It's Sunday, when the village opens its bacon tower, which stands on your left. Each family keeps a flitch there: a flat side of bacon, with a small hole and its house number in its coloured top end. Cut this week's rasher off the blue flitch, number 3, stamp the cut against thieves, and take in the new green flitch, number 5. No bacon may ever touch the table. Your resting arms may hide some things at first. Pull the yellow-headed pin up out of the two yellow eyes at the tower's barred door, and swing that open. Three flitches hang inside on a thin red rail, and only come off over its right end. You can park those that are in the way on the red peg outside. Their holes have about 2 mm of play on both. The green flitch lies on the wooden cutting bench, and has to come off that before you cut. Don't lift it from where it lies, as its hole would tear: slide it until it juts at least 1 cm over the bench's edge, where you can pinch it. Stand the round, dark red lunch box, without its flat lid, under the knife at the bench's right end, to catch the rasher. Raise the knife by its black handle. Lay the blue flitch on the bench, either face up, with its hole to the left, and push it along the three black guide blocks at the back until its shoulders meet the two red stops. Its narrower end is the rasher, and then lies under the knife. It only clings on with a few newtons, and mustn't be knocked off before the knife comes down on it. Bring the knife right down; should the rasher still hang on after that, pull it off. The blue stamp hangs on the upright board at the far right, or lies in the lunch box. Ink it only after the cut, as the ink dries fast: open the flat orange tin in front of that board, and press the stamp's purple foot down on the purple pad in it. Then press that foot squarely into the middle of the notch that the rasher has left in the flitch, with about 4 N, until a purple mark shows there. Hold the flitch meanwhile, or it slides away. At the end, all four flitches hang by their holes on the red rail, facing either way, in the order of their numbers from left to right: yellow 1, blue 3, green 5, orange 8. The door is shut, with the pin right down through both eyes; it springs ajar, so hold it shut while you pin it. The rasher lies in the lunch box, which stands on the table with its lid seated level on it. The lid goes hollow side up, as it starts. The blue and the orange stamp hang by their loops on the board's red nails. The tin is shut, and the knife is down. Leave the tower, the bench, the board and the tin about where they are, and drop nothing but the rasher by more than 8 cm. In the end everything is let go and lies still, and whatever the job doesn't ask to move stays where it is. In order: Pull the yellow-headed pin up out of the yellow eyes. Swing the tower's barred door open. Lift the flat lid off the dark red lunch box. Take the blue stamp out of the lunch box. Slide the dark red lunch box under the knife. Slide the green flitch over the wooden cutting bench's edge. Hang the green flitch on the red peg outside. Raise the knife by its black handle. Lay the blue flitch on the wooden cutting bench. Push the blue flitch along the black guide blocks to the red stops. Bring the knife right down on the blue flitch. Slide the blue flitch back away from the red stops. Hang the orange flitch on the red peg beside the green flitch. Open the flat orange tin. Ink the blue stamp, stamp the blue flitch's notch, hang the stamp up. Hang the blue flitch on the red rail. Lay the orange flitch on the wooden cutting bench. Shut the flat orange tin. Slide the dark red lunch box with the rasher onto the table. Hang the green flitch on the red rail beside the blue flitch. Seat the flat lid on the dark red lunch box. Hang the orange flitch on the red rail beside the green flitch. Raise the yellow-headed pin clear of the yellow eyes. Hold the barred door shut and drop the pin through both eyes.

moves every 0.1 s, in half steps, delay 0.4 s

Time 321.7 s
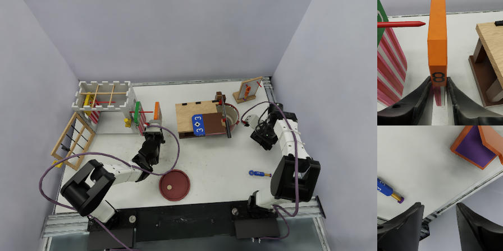C561 R592728341501599513561489579041 L465712370501506600600498499014

R499514418472456468500
R498522430478460471500
R496530442482462473500
R498540464489470481500
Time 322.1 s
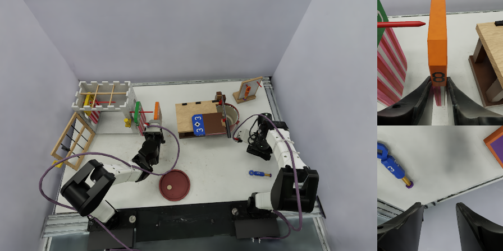C561 R591730330513599505541490591041 L465712370501506600600498499014

R499542482495478488500
R502540496499486492500
R502532504502488494500
R504524500498490494500
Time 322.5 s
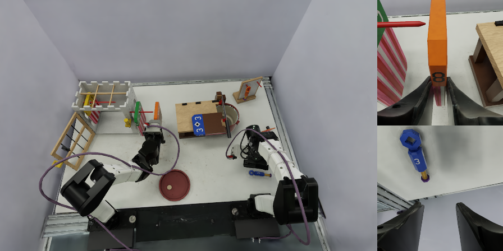C561 R589733321524597499522496597041 L465712370501506600600498499014

R506520494494492494500
R509518489490494493500
R509518483488494495500
R510520477484494495500
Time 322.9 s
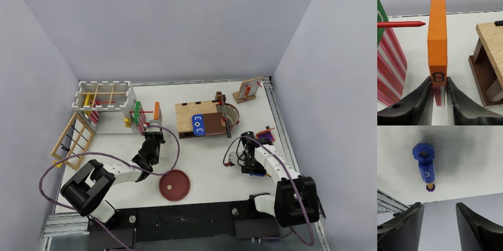C561 R589738320525597501518494598041 L465712370501506600600498499014

R510520477484494495500
R509516481486494495500
R509512485488496495500
R509508489490496495500
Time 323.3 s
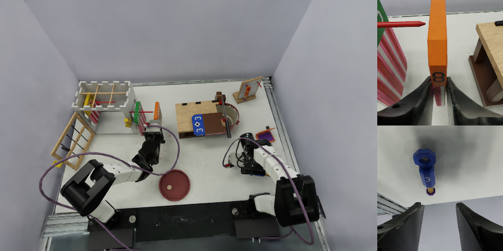C561 R589740319526597500518495598041 L465712370501506600600498499014

R507508490490494495500
R507508490492494495500
R507508490492494495500
R507506490492496495500
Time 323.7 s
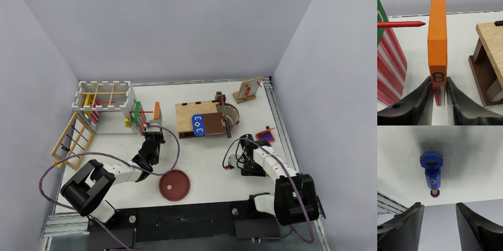C561 R589741318526597498518497598041 L465712370501506600600498499014

R504504494494496498500
R504502496
hold
hold
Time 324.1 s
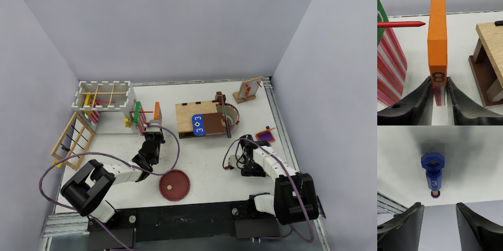C561 R589742318527596496517499599041 L465712370501506600600498499014

hold
hold
hold
R500504506504502500500 L498500500
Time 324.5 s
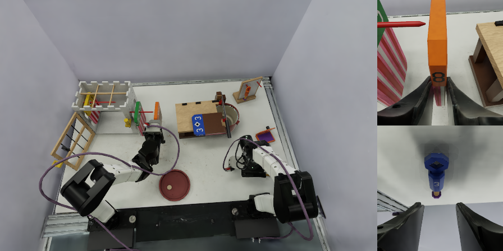C561 R590742317528596495515501599041 L465712370501506600600498499014

R499510512508502501500 L496500500
R499520510506504500500 L492500501500498500490
R502528506506504500500 L490500503
R502532502 L486500505500496500490
R502530502 L484500507500494500490
R502520506 L488500505
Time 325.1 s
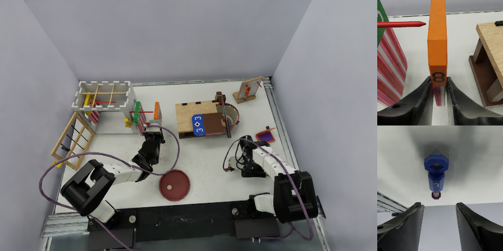C561 R590743318528596496515499599041 L465712370501506600600498500014

R499516510 L492500503
R499518510
R502518506
R502516500498504500500
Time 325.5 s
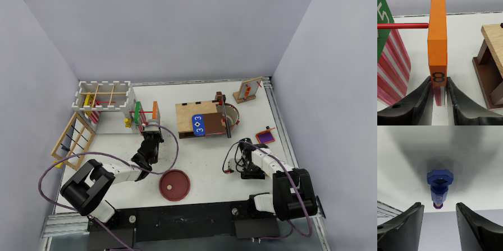C561 R590747317528596496515500599041 L463712371499506600600498502014

R502514496
R502510496498504500500
R502508496
R502504500
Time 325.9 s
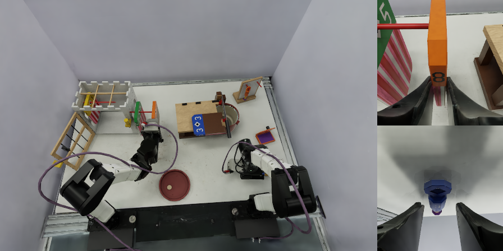C561 R590749317528596497515499599041 L463712371498506600600498502014

hold
hold
hold
hold
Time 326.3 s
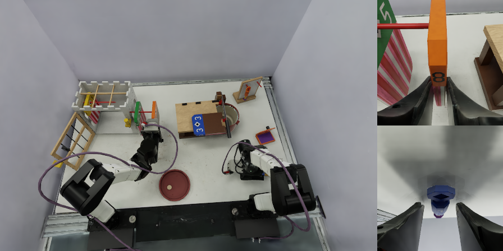C561 R590750316528596496515500599041 L463712371498506600600498502014

hold
hold
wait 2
R500500500500502500460 L500500500500502500490
R500500500500502500460 L500498500500504500490
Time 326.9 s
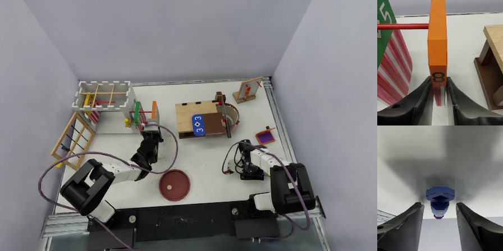C561 R590751316528596495515500599041 L463712371498506600600498502014

R501490488494502500473 L494498498
R502478474488500499482 L490498497500506500490
R502454470486500499482 L484498495500508500490
R502432472486500499482 L478498495500508502490
R501408484492500501490 L471498490500506502490
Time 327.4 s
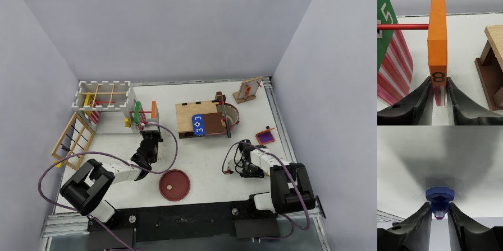C561 R590751316528596495516501599018 L462712371498506600600498502014

R499398486492500501490 L463498490
R499420480490500501490 L463500490
R494430498499500510490 L454500491502494502490
R489436519511502519490 L446500491502488502490
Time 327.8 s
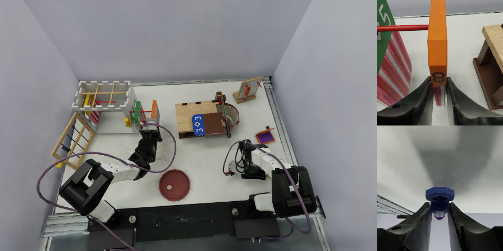C561 R591744314529595491516505599018 L462712372503506600600497497014

R486446525513502519490 L452500491502490502490
R490454535521504523490 L463500490500490502490
R492466534522504525490 L473500490500494502490
R498472534524508530490 L477500488500494502490
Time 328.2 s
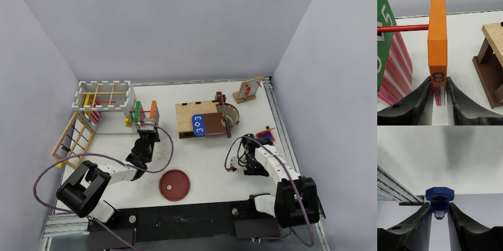C561 R591734314527596491518504598018 L459712372505506600600497495014

R497472542528508532490 L477500488500494502490
R495476548530508534490 L477500488500494502490
R493478554534508536490 L483500489
R492476560538510538490 L495500492
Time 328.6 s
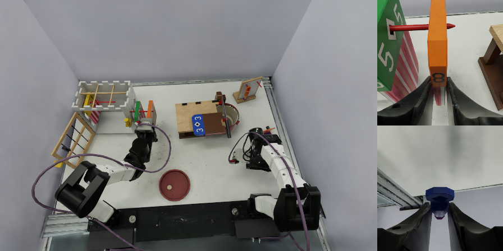C561 R591729318518598499526496596019 L458712372504506600600497497014

R492472564542510539490 L502500494
R494468570544510539490 L504500496
R495466572546510539490 L504500496
R497462574548512539490
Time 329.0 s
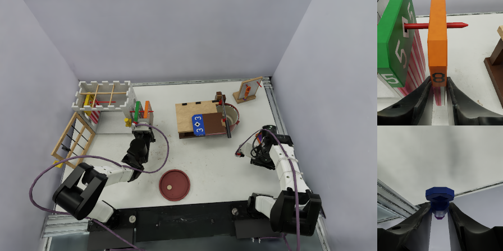C561 R592730321504600507538492592019 L454712371500506600600498500014

R499460576548512539490
R499460578550514539490
R501458580550514539490
R503458580550516539490
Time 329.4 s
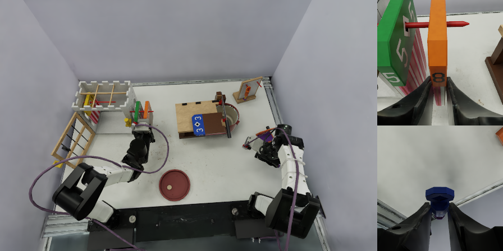C561 R593730326489597522552487584019 L454712371500506600600498500014

R505456580549518541490
R507454581551518541490
R509450581551520541490
R509448581552520539490
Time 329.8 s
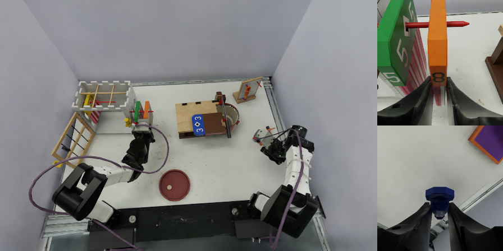C561 R595729332478589539565484574019 L454712371500506600600498500014

R509450579552520539490
R509450575551518541490
R509454571551518541490
R510454569549518541490
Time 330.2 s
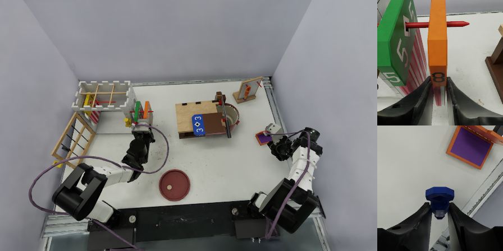C561 R597727340471577557578485561019 L454712371500506600600498500014

R512452569552518539490
R514446567552518537490
R518444565552516535490
R516458561544514525490
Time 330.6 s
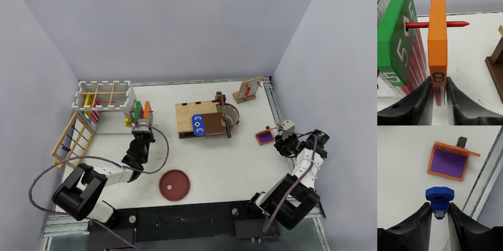C561 R600725348469560574588489546019 L454712371500506600600498500014

R512472559537510514490
R498492556530502506490
R487504553524494502490
R483496545520490497490
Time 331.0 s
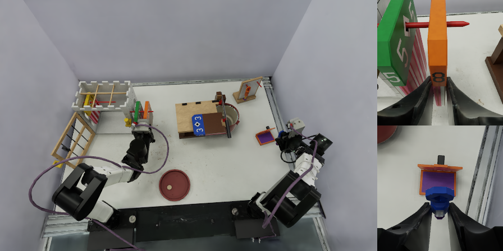C561 R602723356472542586595499531019 L454712371500506600600498500014

R483498539518490495490
R490496533519492491490
R488504529517492491490
R484506523512492495490
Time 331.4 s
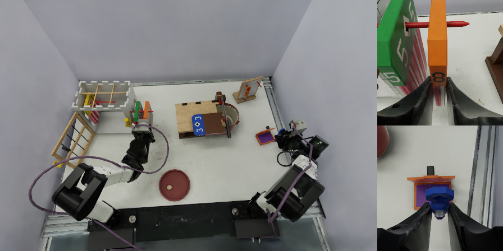C561 R602728361473536589596504527019 L454712371500506600600498500014

R487500519510492495490
R487494515508492497490
R487494513508492497490
R483498511506492498490
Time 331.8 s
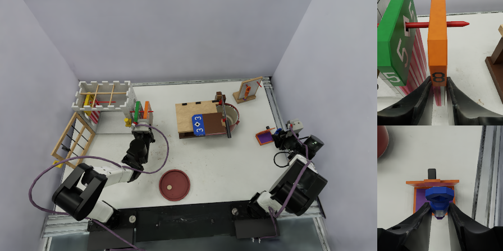C561 R601732363473534590596504528019 L454712371500506600600498500014

R481500509506492498490
R481498509506492498490
R485492511508492497490
R487488513508492497490
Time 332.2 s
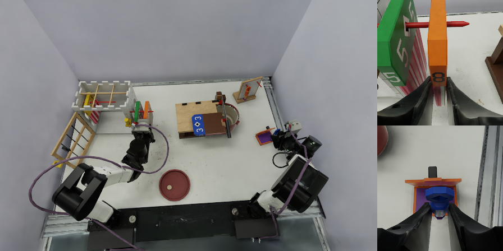C561 R600734364472535590596505528019 L454712371500506600600498500014

R489484513508492495490
R489484513508492495490
R489484513510492495490
R489484513510492495490
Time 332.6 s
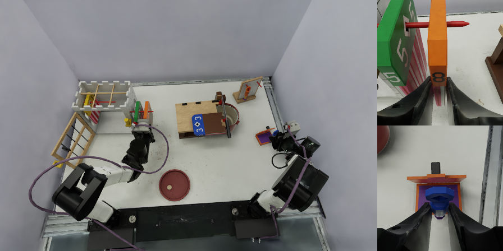C561 R599735363472535589596506528019 L454712371500506600600498500014

R491484511508494495490
R492488507506494496490
R494492504504496498490
R496492502
R496494500
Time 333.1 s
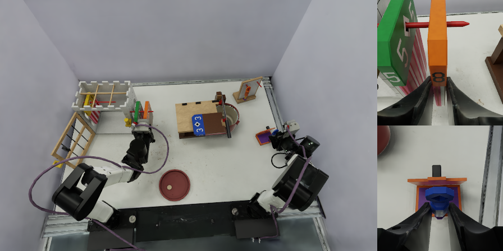C561 R599735364471534589595504530019 L454712371500506600600498500014

R496496500
R498496500
hold
hold
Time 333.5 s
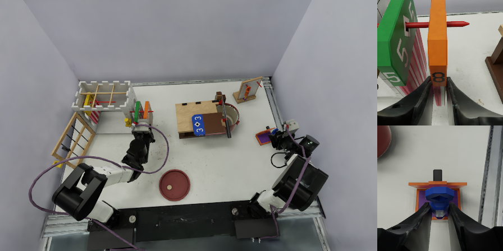C561 R599734365470533589595503531019 L454712371500506600600498500014

hold
hold
L500500500500500500514
L500500498
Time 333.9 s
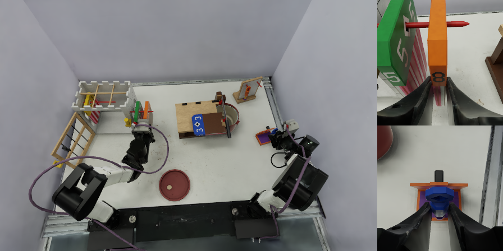C561 R598734365469533589595503531019 L454712371500506600600498500014

L502500498500500500514
L508508499
L510516499496506504500
L508518499494506504500
L508518501494506504500
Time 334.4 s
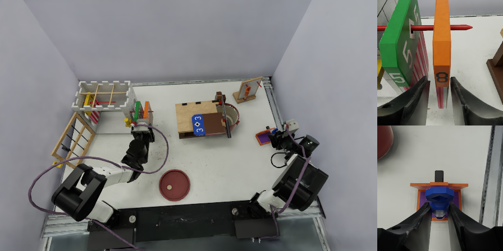C561 R598734365469533589595503531019 L453710371498504600600497503027

L503518490494502504500
L497518478494498504500
L497516454494494498500
L496504436497490490500
L512486435504488472500
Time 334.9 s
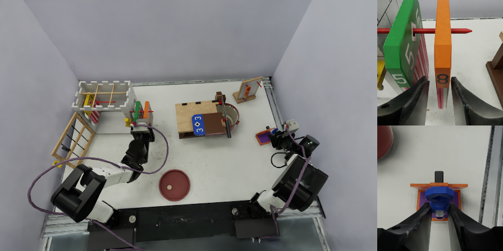C561 R598733365470533589595503531018 L453710371498504600600497502028

L526474442509488456500
L542488463507488448500
L548498477506488444500
L555498487508486440500
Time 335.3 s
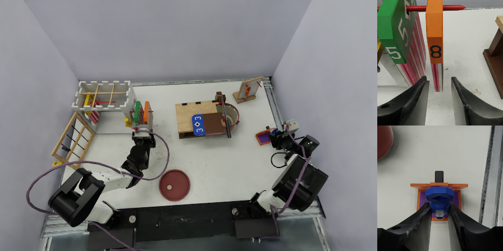C561 R598734365469533589595503531018 L455712362499505600600494501028

L561500492506486438500
L570492496508486436500
L576480499510486433500
L576480501510486433500
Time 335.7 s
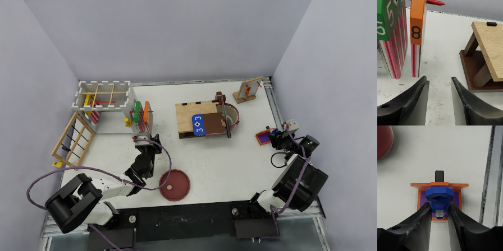C561 R598734365469533589595503531018 L464712356499504600596472502028

L574488497508486432500
L574490497508486434505
L574492495508486434505
L574494495508486434500
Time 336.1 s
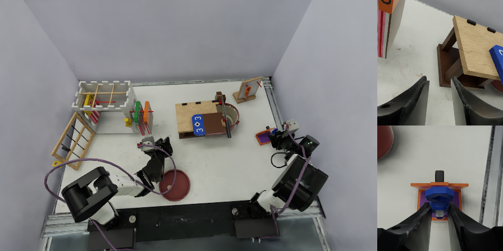C561 R598734365469533589595503531018 L477713353498502600585448503028

L574496495506486436500
L574496495506488436500
L574498495506488438500
L574502495504488440500
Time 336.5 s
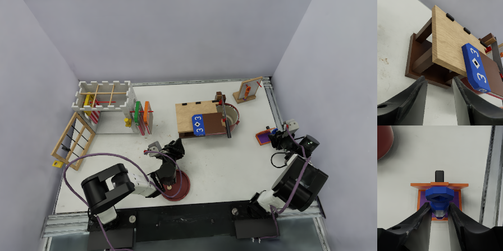C561 R598734365469533589595503531018 L490713351496500600567426503032

L575506493504488442500
L575508493504488442500
L575514491501490446500
L574520495501492450500
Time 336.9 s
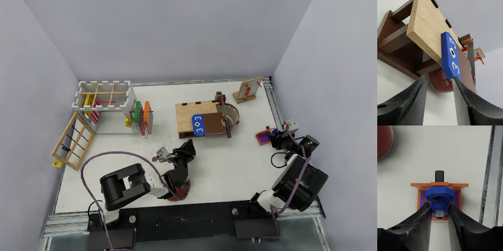C561 R598734365469533589595503531018 L502713349493499600542409502032

L568520500501494458500
L552520505500494470500
L539522515497496484500
L533518522496498494500
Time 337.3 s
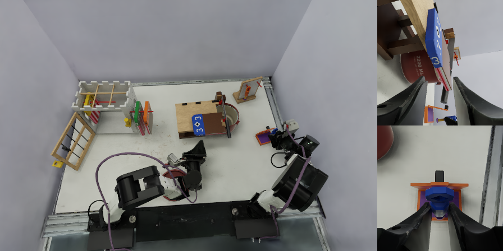C561 R598734365469533589595503531018 L515712347491499600513401500032

L531514524498502500500
L528518526
L521522517497502508500
L513518523497500508500
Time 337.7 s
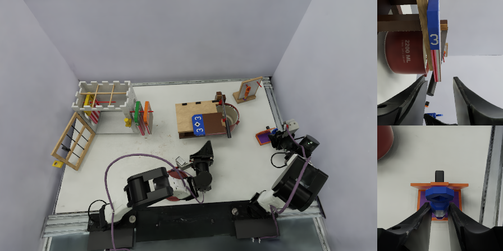C561 R598734365469533589595503531018 L522713348490499600496400499032

L504514526497498508500
L500512530497496508500
L498512532497496508500
L498514532497496508500
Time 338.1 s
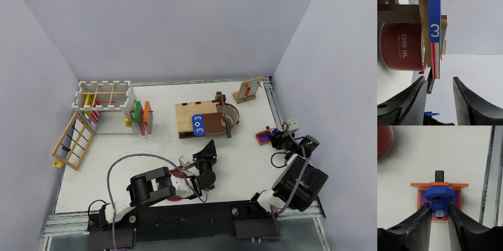C561 R598734365469533589595503531018 L525714348491499600494400499032

L500516526497498508500
L505516522497498508500
L507516516497500508500
L507514514497500508500
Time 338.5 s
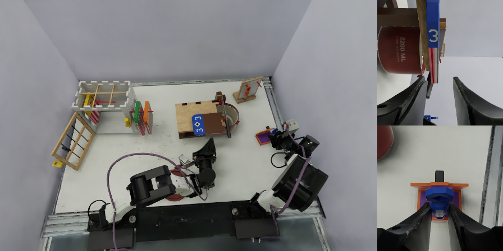C561 R598734365469533589595503531018 L523713351489499599493400498032

L507514514497500508500
L507512514497500508500
L505512512497500508500
L501512508497500508500
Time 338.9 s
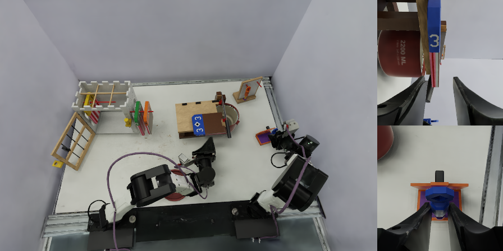C561 R598734365469533589595503531018 L523713352489499599493400498032

L500508504
L502504502
hold
hold
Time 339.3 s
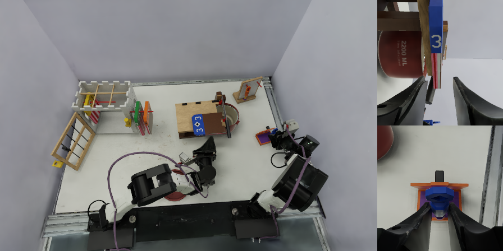C561 R598734365469533589595503531018 L524714354489499599495400499032

hold
hold
L502500506
L503500512500504500500
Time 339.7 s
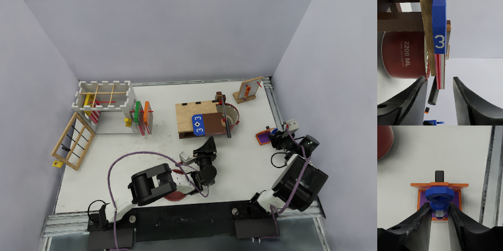C561 R598734365469533589595503531018 L524715354489500599497400499032

L502500524
L500502534
L499500540
L501500542
L498500534
L496498528500500500500
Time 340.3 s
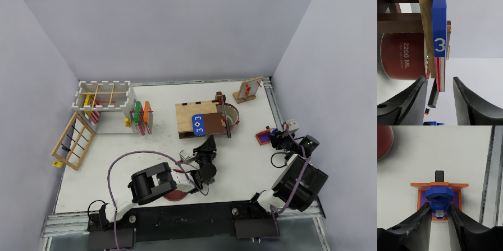C561 R598734365469533589595503531018 L524715357490500599497400499032

L497500514500500498468
L502498504500500498468
L504498498500500498480
L502500498500500500487
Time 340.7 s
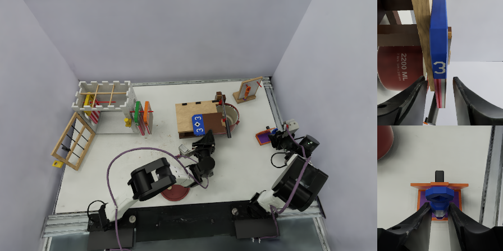C561 R598734365469533589595503531018 L523715363489500599498400500032

L502500498500500498487
L502500498500500498487
L502498498500500500490
L502498498498500502490
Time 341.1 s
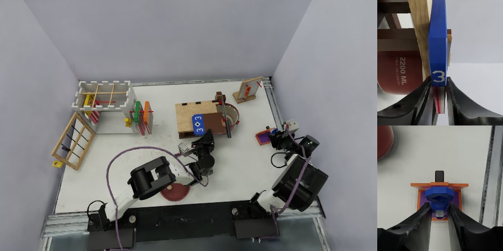C561 R598734365469533589595503531018 L523715364489500599497400499014

L499486490498498502490
L495474480498496502490
L497452460500502500490
L498432444502510496490
L488420433504526494490
L482408433507538488490
L459410451509546485490
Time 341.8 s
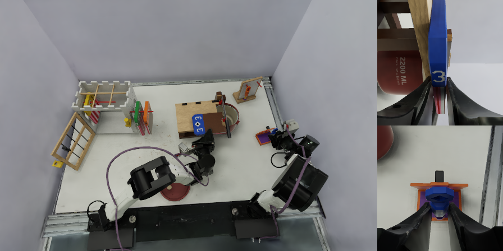C561 R598734365469533589595503531018 L523715364489501599498400500014

L446412464511550481490
L429422475511552481490
L421426481511552483490
L449426483511540481490
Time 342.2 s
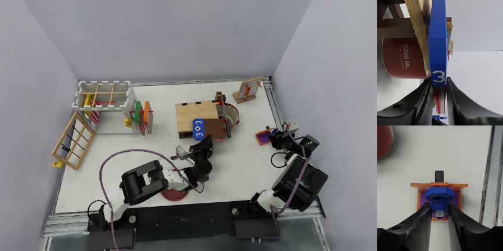C561 R598734365469533589595503531018 L521712354503503600503400503014

L455420477513542479490
L454422473513544479490
L458434471513536481490
L447428479515532481490
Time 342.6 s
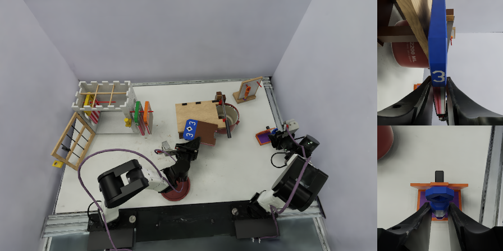C561 R598734365469533589595503531018 L507711353523508597506400507014

L459422477517532479490
L460428473515534481490
L461422483519520479490
L471424488519512481490
